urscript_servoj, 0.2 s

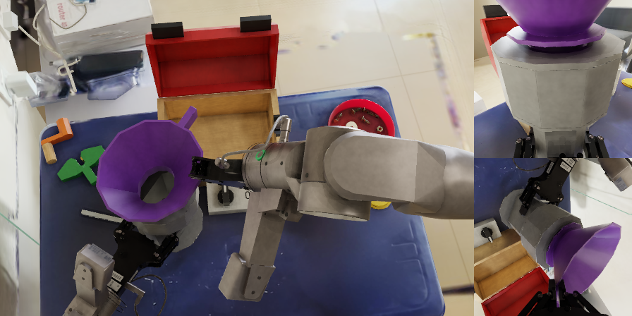R joints 104 40 -96 -116 -2 2 54, 400 28 305, 36 51 -79, 14 80 58, 3. L joints 28 16 3 -116 -6 5 -30, 395 105 128, 76 -63 -18, -64 -77 1, 54. Camera 153 12 988, 36 -5 -93, -14 -99 0
servoj([1.8114, 0.7067, -1.6702, -2.0273, -0.0413, 0.0336, 0.9384]) # right
rq_move(244) # right
servoj([0.4889, 0.2761, 0.0538, -2.0210, -0.1101, 0.0921, -0.5214]) # left
rq_move(59) # left

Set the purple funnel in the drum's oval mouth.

servoj([1.7949, 0.7332, -1.6821, -2.0564, -0.0707, 0.0417, 0.9073]) # right
rq_move(255) # right
rq_move(116) # left
